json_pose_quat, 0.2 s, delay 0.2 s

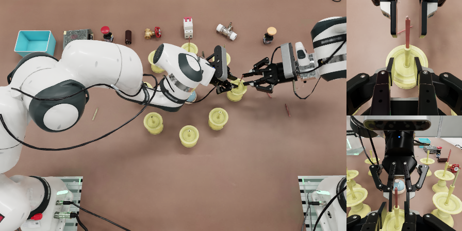R 413 -217 139, 2 91 -42, 100 -2 0, 31. L 418 -178 105, -1 -78 -62, -100 1 0, 31. Camera -36 21 1051, 32 4 -95, 0 -100 -4
{"right": {"position": [0.413, -0.217, 0.139], "rotation": [0.376, -0.602, -0.591, -0.383], "gripper": 0.031}, "left": {"position": [0.418, -0.178, 0.105], "rotation": [0.309, 0.634, -0.639, 0.307], "gripper": 0.031}}

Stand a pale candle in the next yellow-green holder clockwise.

{"right": {"position": [0.368, -0.239, 0.166], "rotation": [0.368, -0.596, -0.620, -0.354], "gripper": 0.032}, "left": {"position": [0.440, -0.055, 0.139], "rotation": [0.265, 0.742, -0.575, 0.222], "gripper": 0.032}}
